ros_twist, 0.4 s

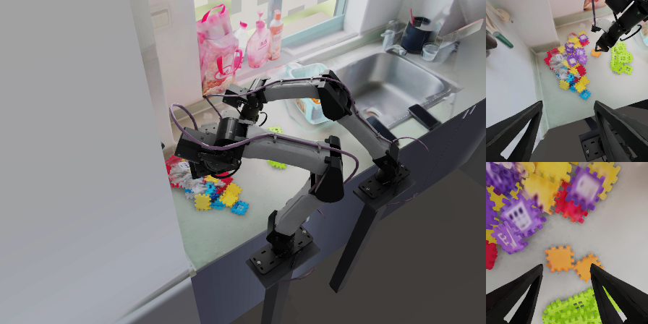R 442 72 57, 21 14 -97, 60 -80 2, 67. L 219 328 297, 58 -18 -79, -30 -95 0, 72. Camera -376 655 1093, 52 -38 -76, -58 -81 1

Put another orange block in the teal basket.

right_twist: {linear: {x: -0.001, y: 0.007, z: -0.006}, angular: {x: -0.01, y: 0.01, z: 0.01}}
right_gripper: {position: 0.068}
left_twist: {linear: {x: 0.000, y: 0.000, z: 0.000}, angular: {x: 0.00, y: 0.00, z: 0.00}}
left_gripper: {position: 0.072}
